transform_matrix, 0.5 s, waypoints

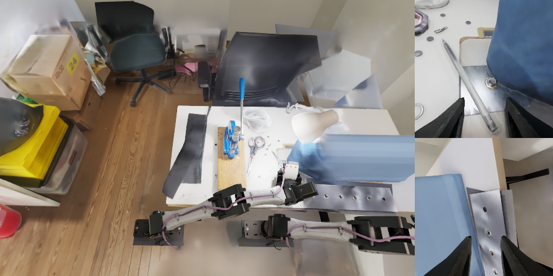R 27 -761 115, 65 -28 -71, -68 20 -70, 30. L 262 -351 16, 82 -20 -53, -15 -98 13, 44. Camera -93 18 984, 48 1 -88, 1 -100 -1
right matrix: -0.338 -0.680 0.650 0.027 -0.939 0.202 -0.278 -0.761 0.058 -0.705 -0.707 0.115; gripper: 0.030
left matrix: 0.545 -0.152 0.824 0.262 0.024 -0.980 -0.196 -0.351 0.838 0.126 -0.531 0.016; gripper: 0.044

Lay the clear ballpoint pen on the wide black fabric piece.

right matrix: -0.341 -0.677 0.652 0.027 -0.939 0.213 -0.270 -0.761 0.044 -0.704 -0.709 0.110
left matrix: 0.558 -0.158 0.815 0.260 0.016 -0.980 -0.201 -0.350 0.830 0.125 -0.544 0.011; gripper: 0.000
